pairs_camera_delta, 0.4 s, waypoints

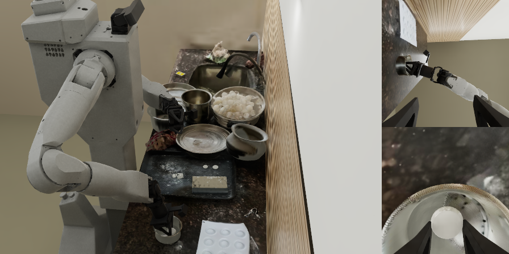R -83 397 1674, 33 80 49, -15 56 -81, 34. L -49 -2 1921, 26 51 -82, -1 -85 -53, 59. Camera 1299, 0 -83 -56

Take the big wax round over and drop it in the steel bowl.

R: position x=+0 y=+4 z=+3 rotation rx=-0.3 ry=-0.1 rz=-0.1 grip=+13 | L: position x=+0 y=+0 z=+0 rotation rx=+0.0 ry=+0.2 rz=-0.3 grip=+2
